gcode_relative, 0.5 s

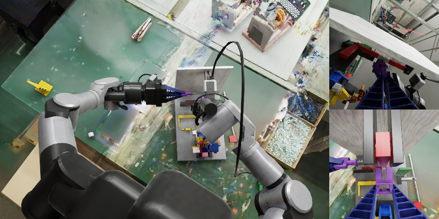R 456 50 162, 42 28 -87, 56 -83 1, 30. L 449 151 160, 55 -83 0, 43 28 86, 8. Camera 118 25 1130, 24 15 -96, 53 -85 0

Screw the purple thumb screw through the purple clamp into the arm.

T1 G91 G1 X5.0 Y3.6 Z0.2 A0.0 B0.0 C0.0 S0.0
T2 G91 G1 X0.2 Y0.3 Z0.2 A0.0 B0.0 C0.0 S0.0
